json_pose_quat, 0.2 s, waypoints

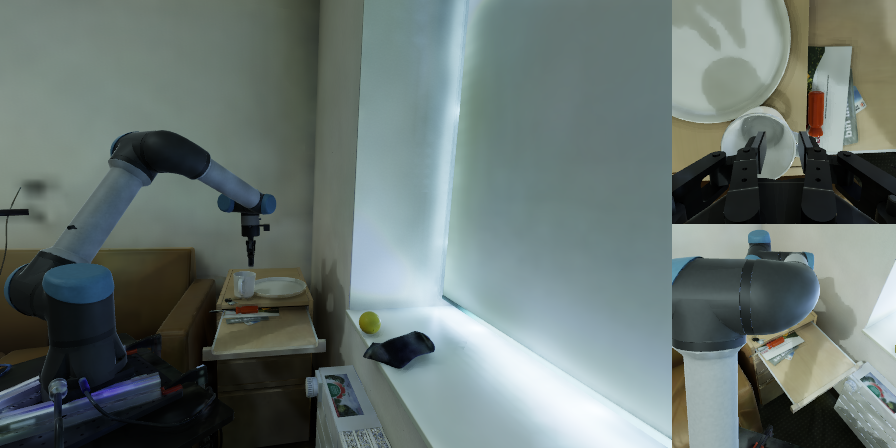R 662 266 181, -5 -6 -100, -65 -76 8, 30. Camera -222 -850 523, 79 60 -13, 61 -79 2
{"arm": {"position": [0.662, 0.266, 0.181], "rotation": [0.037, 0.937, -0.347, -0.011], "gripper": 0.030}}

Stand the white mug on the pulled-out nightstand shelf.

{"arm": {"position": [0.680, 0.318, 0.197], "rotation": [0.038, 0.937, -0.347, -0.014]}}
